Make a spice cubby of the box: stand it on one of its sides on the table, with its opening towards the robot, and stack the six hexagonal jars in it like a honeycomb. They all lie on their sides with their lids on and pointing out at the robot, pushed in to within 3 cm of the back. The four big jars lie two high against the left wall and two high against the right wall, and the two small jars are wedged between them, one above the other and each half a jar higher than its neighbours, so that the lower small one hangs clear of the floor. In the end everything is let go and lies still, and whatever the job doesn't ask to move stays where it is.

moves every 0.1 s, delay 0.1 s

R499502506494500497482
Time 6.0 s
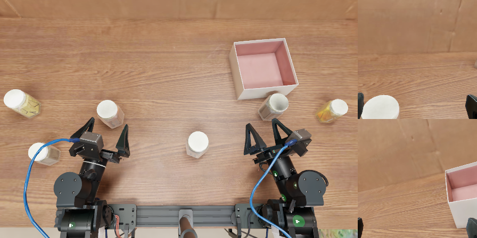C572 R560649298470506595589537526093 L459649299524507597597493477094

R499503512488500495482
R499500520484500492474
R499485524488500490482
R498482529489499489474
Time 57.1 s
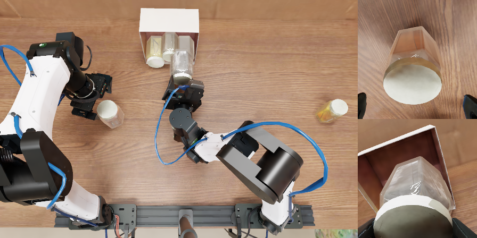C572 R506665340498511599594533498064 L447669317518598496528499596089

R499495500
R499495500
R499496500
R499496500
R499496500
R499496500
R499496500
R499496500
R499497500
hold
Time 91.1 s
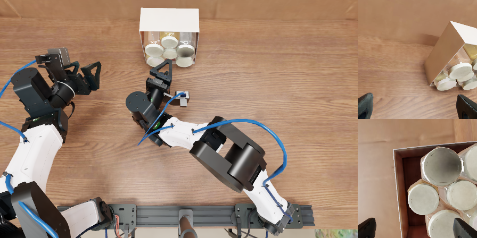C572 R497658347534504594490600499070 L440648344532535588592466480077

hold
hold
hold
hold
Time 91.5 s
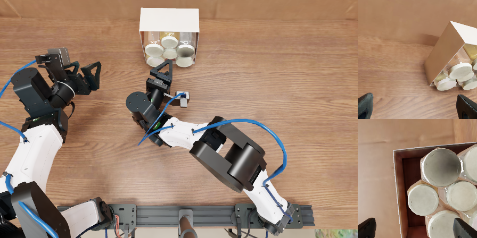C572 R497658347534504594490600499070 L440648344532535588592466480077

hold
hold
hold
hold
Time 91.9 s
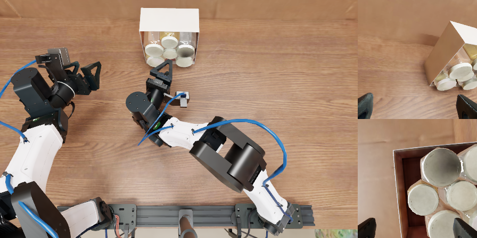C572 R497658347534504594490600499070 L440648344532535588592466480077

hold
hold
hold
hold
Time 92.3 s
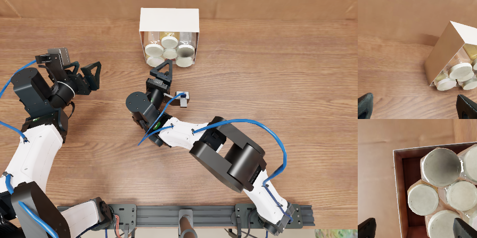C572 R497658347534504594490600499070 L440648344532535588592466480077

done
